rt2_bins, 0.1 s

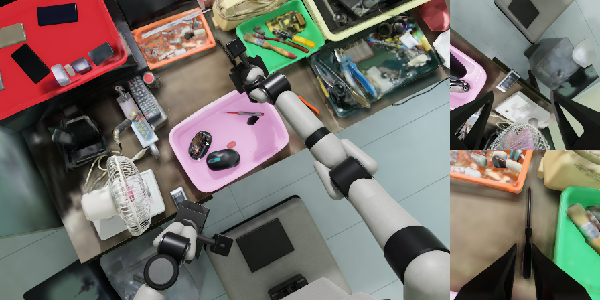R 648 -148 27, 59 10 -80, 15 -99 -1, 24. L 295 174 143, -3 -1 -100, -69 73 2, 89. Camera 320 58 1102, 12 -6 -99, -46 -89 0

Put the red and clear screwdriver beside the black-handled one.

0 126 127 138 128 127 135 188 128 128 128 128 128 128 0
